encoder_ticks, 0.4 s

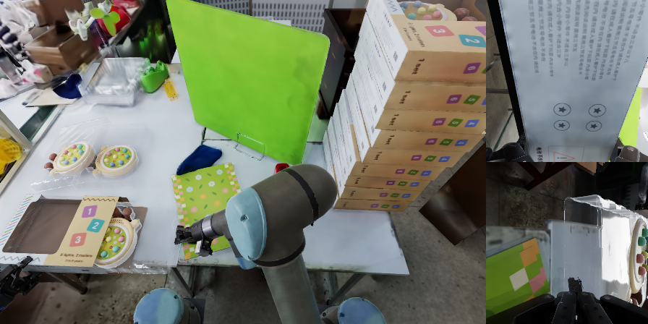R joints 124 -56 132 -199 -50 46, 267 295 34, -1 77 -64, 0 64 77, 0. L joints 174 -34 77 -45 -157 269, 164 770 41, 88 -48 0, 0 0 100, 77. Camera -131 14 997, 62 5 -78, 5 -100 -2
3459,1409,3550,-219,1474,2576,0,4033,1665,2925,1536,266,5113,77

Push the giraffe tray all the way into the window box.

3488,1426,3513,-218,1457,2607,0,4033,1665,2925,1536,266,5113,37
